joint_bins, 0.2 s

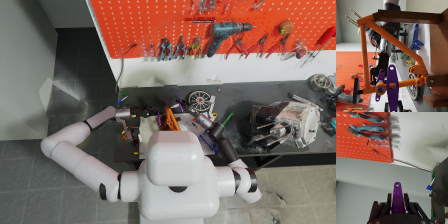R joints -6 27 -12 -110 111 27 4, 455 -46 209, 65 74 14, 17 4 -98, 25. L joints -82 56 119 -85 37 -42 43, 415 74 175, 12 -99 -8, -5 7 -100, 20. Camera -117 42 1152, 47 -3 -88, -5 -100 1

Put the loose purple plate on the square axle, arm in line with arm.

128 128 128 128 128 128 128 0 131 133 129 119 98 134 117 22
